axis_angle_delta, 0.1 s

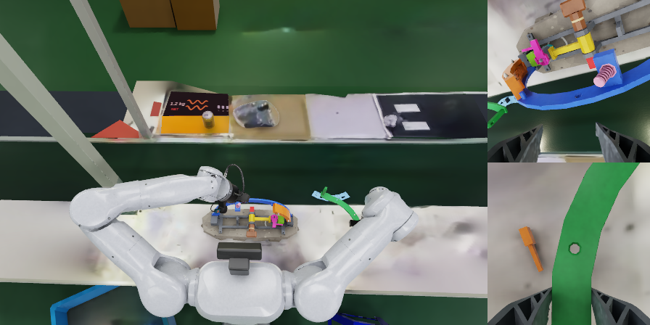R 280 -496 88, -20 4 -98, 14 99 1, 26. L 346 13 324, 24 -40 -88, 39 87 -29, 39. Camera -124 -32 1317, 53 4 -85, 3 -100 -2

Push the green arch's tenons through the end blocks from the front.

right position: 0.5 -0.5 1.5; rotation: 0.15 -0.32 -0.93 3.3; gripper: 0.0
left position: 0.4 -0.4 0.4; rotation: -0.98 0.08 0.16 3.6; gripper: 4.0
